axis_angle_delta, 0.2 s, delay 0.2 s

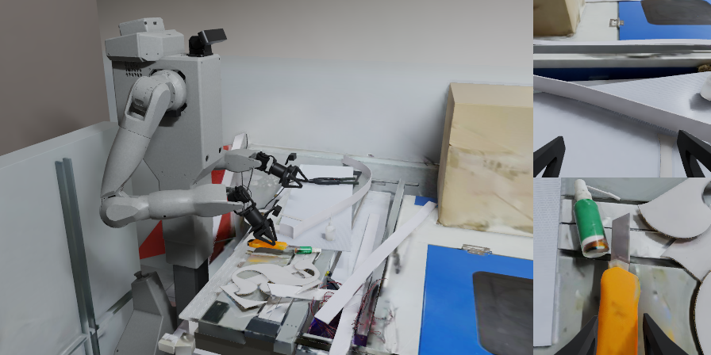R 445 -162 61, 63 8 -77, 11 -99 -1, 34. L 445 235 151, 93 -1 -36, -1 -100 2, 89. Camera 953 -1662 890, -32 88 -34, 94 34 0

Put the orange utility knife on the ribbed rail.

right position: -3.8 -3.1 -0.2; rotation: -0.01 -0.02 1.00 21.7; gripper: 0.0
left gripper: 8.9
